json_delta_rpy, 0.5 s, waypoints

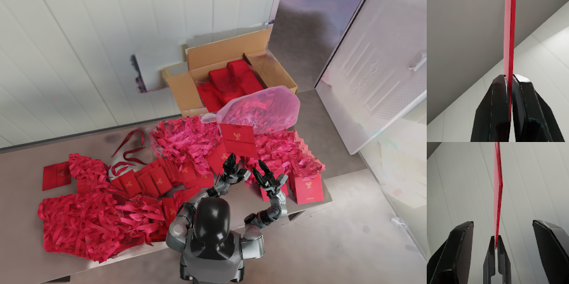R 293 -145 333, 53 60 60, 84 -47 -27, 45. L 340 -48 321, 28 -3 96, 85 -46 -26, 3. Camera -105 12 1186, 50 3 -87, 9 -100 2

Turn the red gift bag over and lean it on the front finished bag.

{"right": {"position": {"x": 20.5, "y": 27.2, "z": 29.3}, "rotation": {"roll": 2.2, "pitch": -1.4, "yaw": -1.0}, "grip": 0.24}, "left": {"position": {"x": 0.0, "y": -0.1, "z": -0.2}, "grip": 0.00}}
